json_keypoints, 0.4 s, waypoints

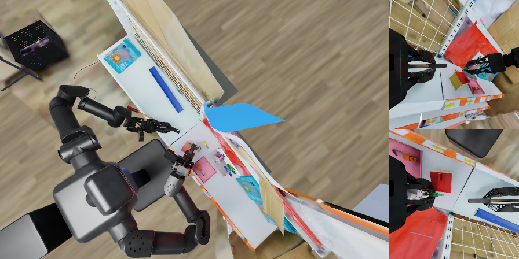R 421 -39 102, 47 26 -84, 73 42 53, 16. L 361 150 84, 74 -57 -36, -61 -36 -70, 16. Camera 418 -52 1194, 6 10 -99, 84 -55 0
{"right": {"points": [364.8, -70.2, 203.5, 407.6, -46.1, 92.5, 433.8, -31.1, 111.7]}, "left": {"points": [272.1, 218.6, 126.9, 349.8, 143.7, 71.6, 371.9, 156.5, 96.9]}}

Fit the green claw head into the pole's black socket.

{"right": {"points": [353.7, -20.8, 182.5, 416.2, 15.1, 86.0, 429.2, 22.5, 99.3]}, "left": {"points": [272.1, 218.8, 126.8, 354.8, 146.7, 77.1, 367.0, 153.8, 91.2]}}
